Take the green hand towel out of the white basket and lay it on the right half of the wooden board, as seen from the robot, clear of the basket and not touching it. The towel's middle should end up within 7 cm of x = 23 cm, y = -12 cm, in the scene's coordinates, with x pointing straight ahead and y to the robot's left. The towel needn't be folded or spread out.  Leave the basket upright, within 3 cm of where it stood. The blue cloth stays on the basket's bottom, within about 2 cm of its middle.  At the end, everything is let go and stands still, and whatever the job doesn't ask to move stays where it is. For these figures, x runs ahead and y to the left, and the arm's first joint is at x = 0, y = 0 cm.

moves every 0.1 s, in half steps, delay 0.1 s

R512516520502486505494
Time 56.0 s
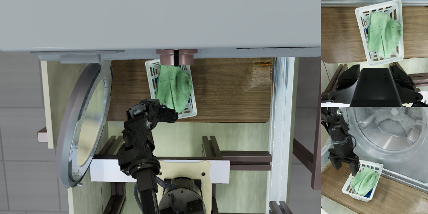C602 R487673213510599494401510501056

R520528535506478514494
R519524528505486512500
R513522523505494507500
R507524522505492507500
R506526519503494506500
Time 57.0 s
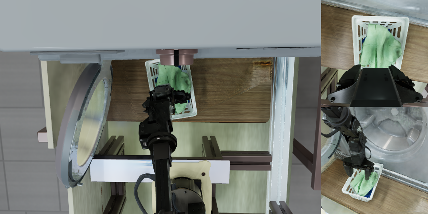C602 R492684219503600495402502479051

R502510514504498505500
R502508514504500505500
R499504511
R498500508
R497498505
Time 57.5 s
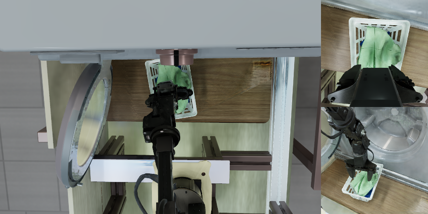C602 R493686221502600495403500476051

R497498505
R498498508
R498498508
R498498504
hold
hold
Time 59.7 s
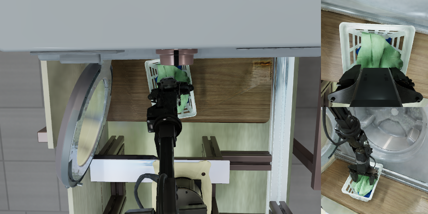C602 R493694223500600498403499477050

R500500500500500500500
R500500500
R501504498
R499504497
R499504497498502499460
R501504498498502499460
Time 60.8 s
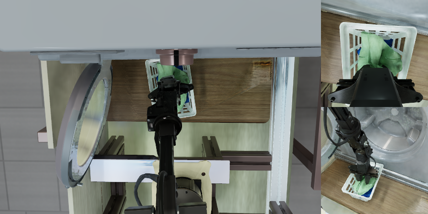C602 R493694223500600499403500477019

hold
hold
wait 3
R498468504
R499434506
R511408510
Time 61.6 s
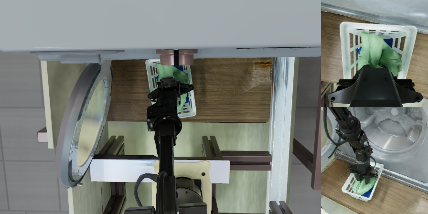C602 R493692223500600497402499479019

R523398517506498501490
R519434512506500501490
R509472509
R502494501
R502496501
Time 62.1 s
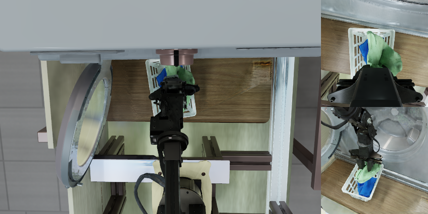C602 R496678225499600500402499480019

R503494499
R503494499
R503496499
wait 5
R528500499
R556500496498504499490
R573498493498510499490
R576498492500508500490
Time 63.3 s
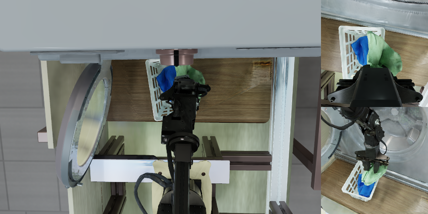C602 R505677225499600500402499481019

R573498495500508500490
R571506494500508500490
R573514493500506500490
R572516497500508500490
R556538496497508501490
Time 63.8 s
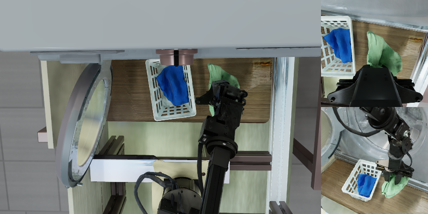C602 R522678222499600499401498485019

R542556497498508499490
R533564497498506499490
R521542499
R510534503
R504536505503502499490
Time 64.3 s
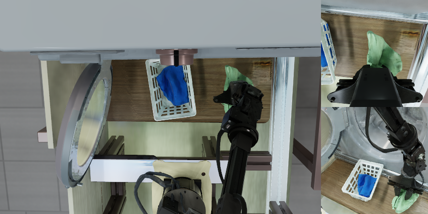C602 R529688222498600497401498488019

R501538503
R499532502500504500490
R502526501
R501524503
R499522502
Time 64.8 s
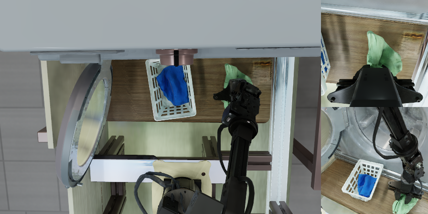C602 R529695221499600497401498488019

R501520503
R501520503
R503518504
R503512504
R502506505
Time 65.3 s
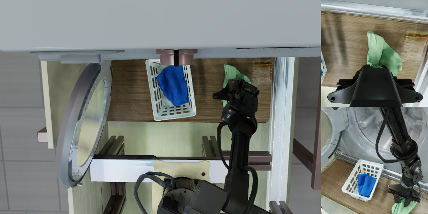C602 R529698221499600496401498488019

R500506504
R501506503
R501506503
R500506504
R501506503
R501504503
hold
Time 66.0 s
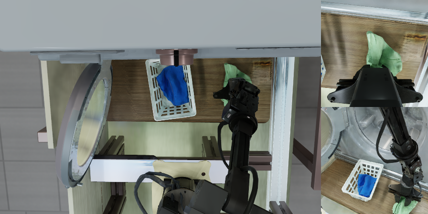C602 R530698222499600497401499488019

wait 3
R500502500500502500538
R500502500500502500538
R499502497499500502531
R499502497499500502511
hold
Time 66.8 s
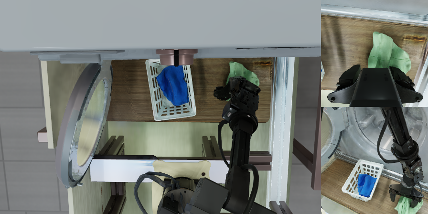C602 R530699222499600497401499489055

hold
R500496500
R500496500
R500468500
R500438500
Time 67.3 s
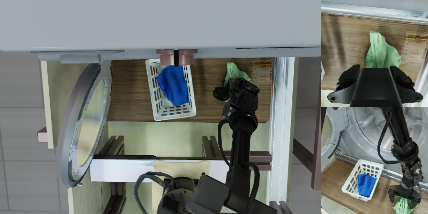C602 R530698222499600498401499489055

R503406495
R502388488
R501428489
R501474494
R499500493
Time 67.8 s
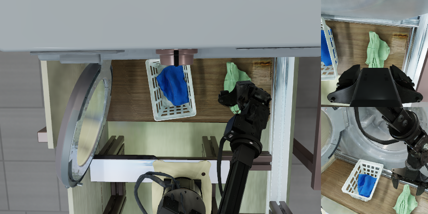C602 R530679223500600502400500491055

R499502493
R499502493
R498500495
R498500495
hold
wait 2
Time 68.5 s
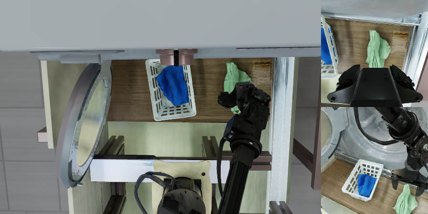C602 R530680222500600501401500490055

hold
hold
hold
hold
hold
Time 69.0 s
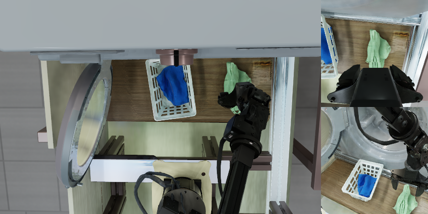C602 R530680222500600501401500490055

hold
hold
hold
hold
hold
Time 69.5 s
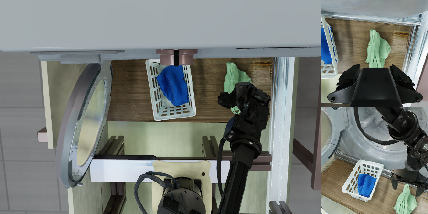C602 R530680222500600501401500490055

done
